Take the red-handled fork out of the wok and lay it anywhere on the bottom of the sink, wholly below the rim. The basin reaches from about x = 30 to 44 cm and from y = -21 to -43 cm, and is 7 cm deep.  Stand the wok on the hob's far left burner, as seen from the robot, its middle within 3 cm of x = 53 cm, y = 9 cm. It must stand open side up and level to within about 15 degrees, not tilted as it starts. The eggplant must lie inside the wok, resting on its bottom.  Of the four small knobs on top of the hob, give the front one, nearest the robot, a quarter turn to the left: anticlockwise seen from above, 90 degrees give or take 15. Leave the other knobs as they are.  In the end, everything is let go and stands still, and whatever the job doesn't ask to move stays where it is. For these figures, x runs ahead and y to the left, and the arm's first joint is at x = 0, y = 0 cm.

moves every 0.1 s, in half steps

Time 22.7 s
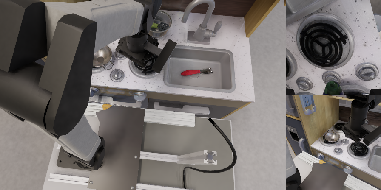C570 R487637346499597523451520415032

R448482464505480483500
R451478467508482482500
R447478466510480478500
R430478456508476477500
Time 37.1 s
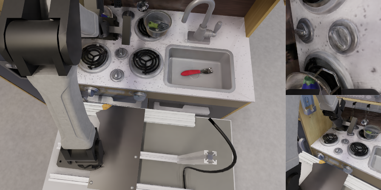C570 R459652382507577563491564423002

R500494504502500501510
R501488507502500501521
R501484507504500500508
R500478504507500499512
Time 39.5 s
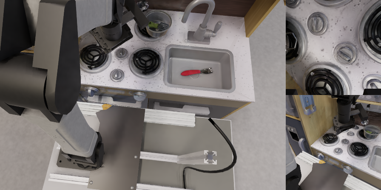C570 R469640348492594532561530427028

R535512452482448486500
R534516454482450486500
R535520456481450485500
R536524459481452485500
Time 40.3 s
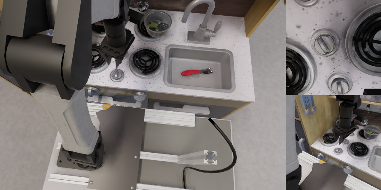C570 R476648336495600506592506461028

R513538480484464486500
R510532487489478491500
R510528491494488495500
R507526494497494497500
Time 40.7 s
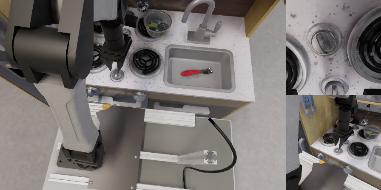C570 R477652334499600500596501471028

R503524497
R503522493
R501524487
R499528487
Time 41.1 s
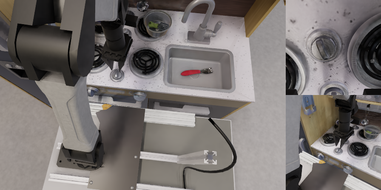C570 R478654336500600502596500473028

R498526484
R498522479
R499518478495500502500
R497516477
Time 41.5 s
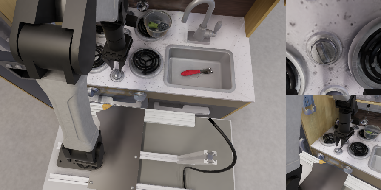C570 R478655337500600503596500473028

R497516477493500501500
R496516474493500501500
R497512481
R499508487
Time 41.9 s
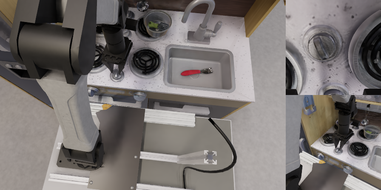C570 R478657334500600500596500473028

R500504496
hold
hold
hold
R500500500500500500471
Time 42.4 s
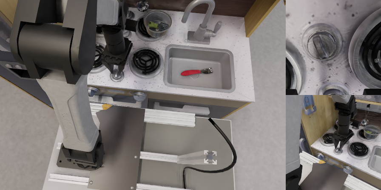C570 R478657334500600500596500473022

R500500500500500500471
R500500500500500500485
R497500501499500502493
R497500501499502502493
R499500502499502502493
R499500502500472500493
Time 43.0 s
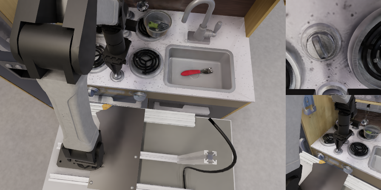C570 R478657334501600500597499474008

R499500502500442500493
R499500502500404500493
R499500502498378499493
R500500500499358497493
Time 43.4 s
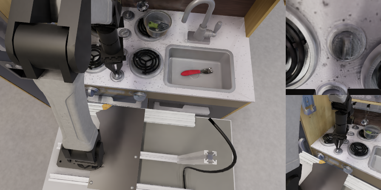C570 R478657334501600499598499518008

R502500501499346497493
R502500501498348499493
R502500501498352499493
R502500501498374499493
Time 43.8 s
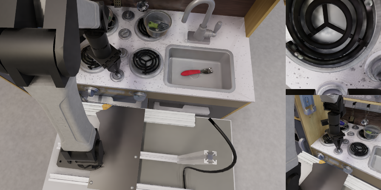C570 R478657333502600500561499579008

R502500501498394499493
R502500501497430501493
R502500501499458502493
R499500502499478502493
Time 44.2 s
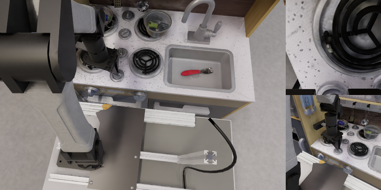C570 R478657333501600499532500595007

R499500502501488503493
R499500502502492501493
hold
hold
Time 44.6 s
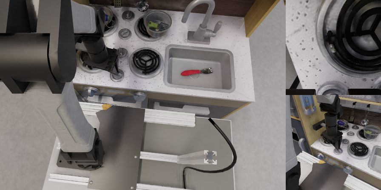C570 R478657333501600499528501596007

R500500500502498501521
R500500500502498501521
R500500500501498503518
R499496502
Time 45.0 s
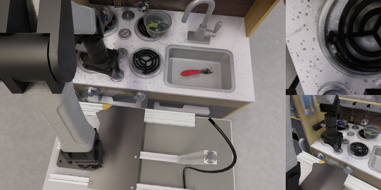C570 R478658333501600499527501596028

R498496504
R498496504
R498496504
R498496504
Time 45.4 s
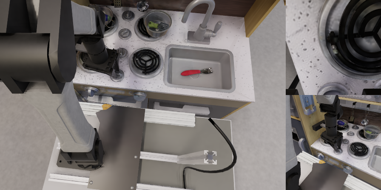C570 R478658333501600499527501596027

R503466503513500499500
R506436501525500498500
R511416494537500505506
R517412492541500512506
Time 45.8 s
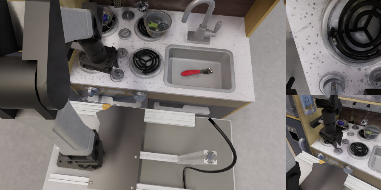C570 R479649332499599512527489596031

R518426479538500519509
R514440473533496524506
R510444474532494525510
R507444475534492526506
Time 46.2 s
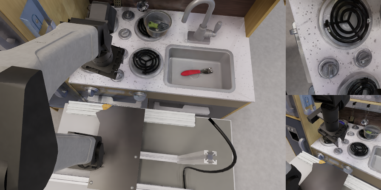C570 R483638328489594531531473591042

R503442473534490526509
R500444470534490528506
R493464482523490521500
R487482494514490513500
